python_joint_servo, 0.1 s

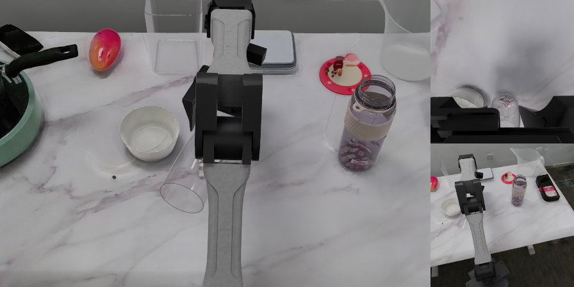R joints -20 141 131 -84 -6 20, 402 -114 57, -4 13 -99, -65 -76 -7, 74. Camera -285 103 941, 59 -19 -79, -31 -95 0
arm.servo_j([-0.354, 2.465, 2.288, -1.474, -0.103, 0.342])
arm.gripper.move(0.074)

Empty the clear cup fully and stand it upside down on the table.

arm.servo_j([-0.341, 2.551, 2.329, -1.514, -0.054, 0.352])
